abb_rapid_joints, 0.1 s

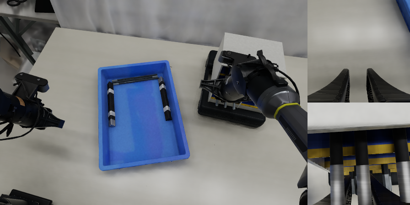R joints 16 113 -84 -10 47 27, 443 -169 131, 38 0 -93, -2 -100 -1, 17. L joints 2 73 -38 -2 45 5, 240 300 135, 26 0 -97, -4 -100 -1, 20. Camera 82 -42 654, 47 12 -87, 24 -97 0
T_ROB_R: MoveAbsJ [16.4,113.1,-84.3,-10.4,46.7,27.3], vmax, fine, tool0;
T_ROB_R: g_MoveTo 16.6;
T_ROB_L: MoveAbsJ [1.5,72.8,-37.9,-1.6,44.7,5.1], vmax, fine, tool0;
T_ROB_L: g_MoveTo 20.2;

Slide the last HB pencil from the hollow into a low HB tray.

T_ROB_R: MoveAbsJ [17.7,108.9,-78.0,-11.8,44.9,29.6], vmax, fine, tool0;
T_ROB_R: g_MoveTo 16.4;
T_ROB_L: g_MoveTo 20.1;
